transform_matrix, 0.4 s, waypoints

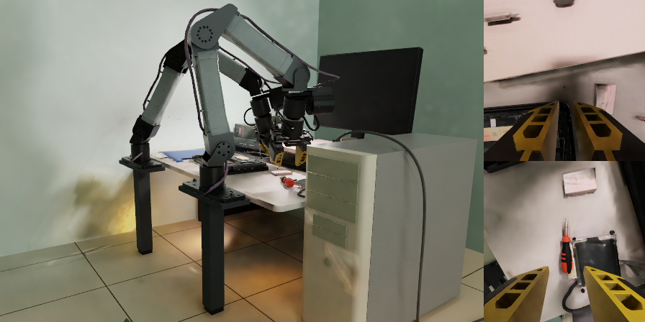R 229 -258 69, 14 27 -95, 91 -42 2, 47. L 339 -66 53, 30 -7 -95, -24 -97 0, 19. Camera -510 -1056 278, 58 79 -19, 81 -59 0
right matrix: 0.393 0.909 0.140 0.229 0.868 -0.417 0.269 -0.258 0.303 0.016 -0.953 0.069; gripper: 0.047
left matrix: 0.926 -0.235 0.296 0.339 -0.225 -0.972 -0.068 -0.066 0.304 -0.004 -0.953 0.053; gripper: 0.019

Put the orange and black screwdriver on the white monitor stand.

right matrix: 0.368 0.917 0.155 0.232 0.878 -0.398 0.265 -0.260 0.304 0.038 -0.952 0.034; gripper: 0.035
left matrix: 0.922 -0.244 0.301 0.354 -0.229 -0.970 -0.084 -0.072 0.313 0.009 -0.950 0.019; gripper: 0.018
